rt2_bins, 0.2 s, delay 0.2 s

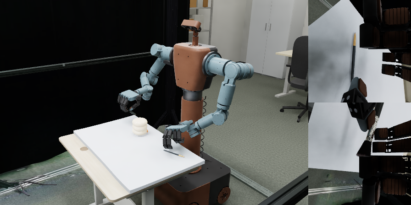R 405 -234 111, 6 1 -100, -99 16 -6, 12, tips -72 -81 100, -72 -106 108, -47 -111 103, -14 -82 62, 5 -92 53. L 407 265 51, 19 22 -96, 61 74 29, 51, tips -74 74 108, -80 134 114, -57 146 113, -12 82 60, 8 92 53. Camera 1334 1478 884, -53 -78 -34, -83 56 0

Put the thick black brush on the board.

0 127 127 97 128 128 129 240 128 128 128 128 128 128 128 128 128 128 128 128 128 128 128 128 128 127 128 128 128 160 128 128 128 128 128 128 128 128 128 128 128 128 128 128 128
